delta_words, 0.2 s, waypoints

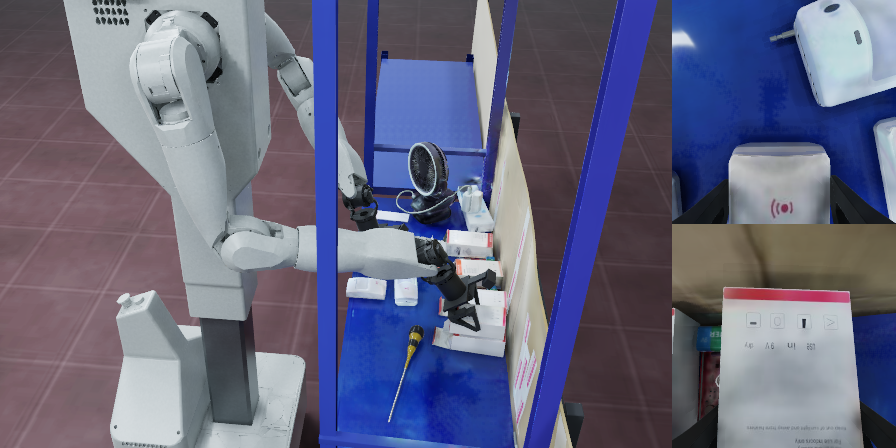R 342 1235 1398, 60 79 -13, -20 0 -98, 69. L 124 1277 1683, 32 94 -13, -36 0 -93, 60. Base. Head 0 64. Camera 1314, 0 56 83, 100 0 0

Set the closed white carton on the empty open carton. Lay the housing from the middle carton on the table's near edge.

R up 2 tipaway 0 open 20 L near 1 tipaway 0 open 18 B500500500
